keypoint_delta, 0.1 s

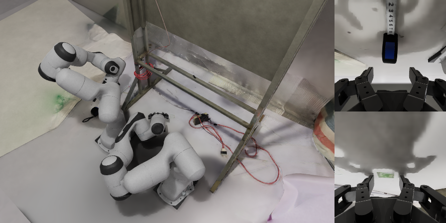R -60 1364 947, -1 65 76, -100 0 -2, 46. L -469 1290 991, -51 57 -64, 78 -1 -63, 64. Camera 1383, 0 82 58, 100 0 0

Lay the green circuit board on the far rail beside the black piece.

R501500500475499502524499503 L500500500504500497497500503
